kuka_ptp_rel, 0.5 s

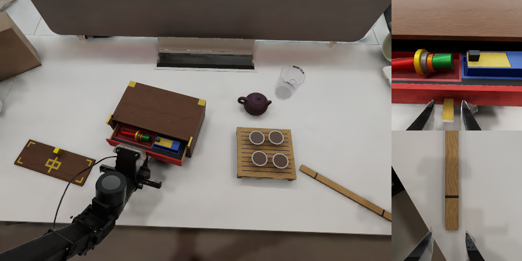R joints -57 124 101 -79 -25 -119, 257 -575 60, 23 38 -89, 86 -51 0, 34. L joints -25 93 30 37 -11 -4, 390 161 63, 86 -21 -47, -24 -97 0, 26. Camera 154 -3 750, 44 2 -90, 5 -100 0

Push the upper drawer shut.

L: PTP_REL {A1 1.91, A2 11.13, A3 14.89, A4 -3.64, A5 1.78, A6 0.82}
L: GRIP(25.4)
